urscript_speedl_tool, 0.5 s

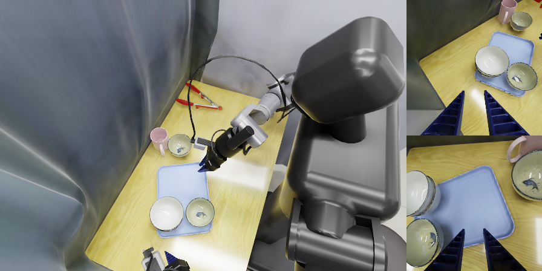R -16 874 372, -63 76 -14, 12 27 95, 31. L -126 750 41, -38 67 64, 86 1 51, 33. Camera 997, 0 86 51, 100 0 0

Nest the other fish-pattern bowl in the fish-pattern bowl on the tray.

speedl(in_tool([0.105, 0.224, 0.034, -0.13, 0.07, 0.16]), a=5) # right
rq_move(175) # right
speedl(in_tool([0.000, 0.000, 0.000, 0.00, 0.00, 0.00]), a=5) # left
rq_move(176) # left
